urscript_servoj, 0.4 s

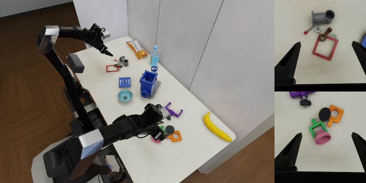R joints -1 73 -56 32 1 -1, 258 -323 150, 68 2 -74, 5 -100 1, 98. L joints -3 83 -64 32 0 -1, 303 317 158, 66 -3 -75, -4 -100 1, 98. Camera -15 -563 831, 34 54 -77, 85 -53 0
servoj([-0.0114, 1.2704, -0.9783, 0.5651, 0.0105, -0.0256]) # right
rq_move(0) # right
servoj([-0.0463, 1.4401, -1.1104, 0.5524, -0.0080, -0.0101]) # left
rq_move(0) # left

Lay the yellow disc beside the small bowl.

servoj([-0.0089, 1.4239, -1.0881, 0.6353, 0.0037, -0.0123]) # right
servoj([-0.0610, 1.6063, -1.2267, 0.6098, -0.0041, -0.0057]) # left
